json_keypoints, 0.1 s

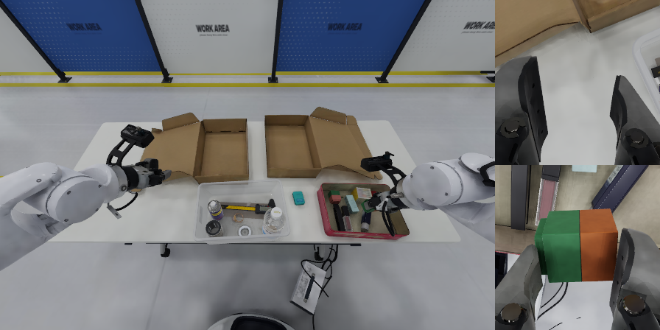R 447 -345 146, 24 -1 -97, 14 -99 4, 44. L 520 281 221, 66 -25 -71, -36 -93 0, 40. Camera 214 24 682, 58 2 -82, 1 -100 -1
{"right": {"points": [418.3, -343.6, 262.2, 442.8, -313.3, 144.3, 451.7, -376.3, 147.2]}, "left": {"points": [441.0, 311.2, 306.1, 509.3, 252.9, 221.1, 530.9, 308.8, 221.2]}}

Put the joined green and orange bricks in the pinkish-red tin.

{"right": {"points": [413.4, -361.1, 250.4, 438.0, -334.5, 132.4, 446.0, -391.3, 135.3]}, "left": {"points": [441.1, 311.4, 306.2, 509.1, 252.4, 221.2, 531.1, 309.3, 221.2]}}
